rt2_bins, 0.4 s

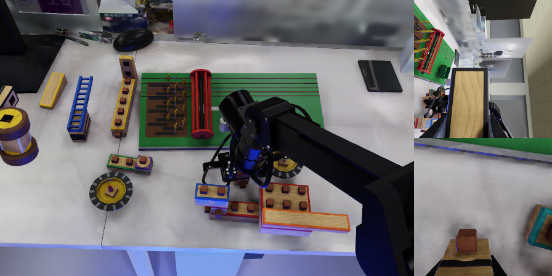R 381 -76 30, 16 5 -99, 25 -97 -1, 31. L 313 322 262, 74 -68 -6, 1 -7 100, 31. Camera -1 -2 701, 57 1 -82, 8 -100 4

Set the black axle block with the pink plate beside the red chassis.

0 128 128 127 128 128 128 255 128 128 128 128 128 128 255
